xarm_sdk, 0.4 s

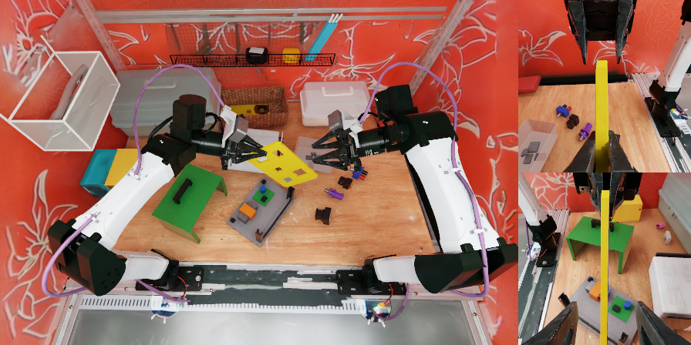R 235 -109 342, 4 91 -40, 100 -5 -1, 40. L 241 22 338, -7 -98 -18, -100 7 2, 7. Camera -117 12 845, 51 3 -86, 2 -100 -2
right.set_servo_cartesian([234.9, -108.7, 341.7, -178.1, -66.2, 85.6])
right.set_gripper_position(366)
left.set_servo_cartesian([240.5, 22.1, 338.4, 172.5, -79.5, -86.4])
left.set_gripper_position(63)

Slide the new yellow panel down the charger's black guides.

right.set_servo_cartesian([231.1, -89.4, 331.7, -180.2, -65.8, 85.0])
right.set_gripper_position(453)
left.set_servo_cartesian([240.7, 22.1, 338.6, 172.4, -79.5, -86.3])
left.set_gripper_position(0)
